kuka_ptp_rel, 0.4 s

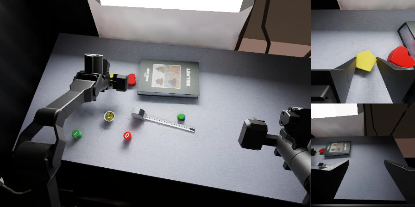R joints 0 70 73 -44 0 0, 354 -249 283, 75 0 -66, 0 -100 -1, 86. L joints 2 130 88 -8 0 1, 568 269 25, 65 2 -76, 2 -100 -1, 43. Camera 149 6 745, 42 7 -90, 16 -99 0

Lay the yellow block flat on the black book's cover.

L: PTP_REL {A1 0.00, A2 -1.43, A3 -1.53, A4 0.34, A5 -0.13, A6 -0.06}
L: GRIP(30.8)
